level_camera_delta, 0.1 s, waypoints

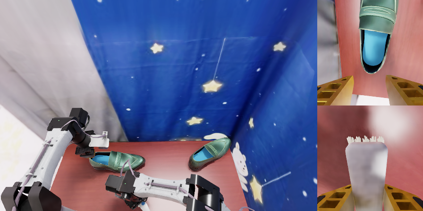R -110 830 149, 0 100 0, 78 0 62, 30. L -326 711 336, 8 99 10, 9 9 -99, 40. Camera 900, -2 77 64, 100 3 0

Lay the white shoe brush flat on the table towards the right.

R547507510500510498470 L500501500500499500501
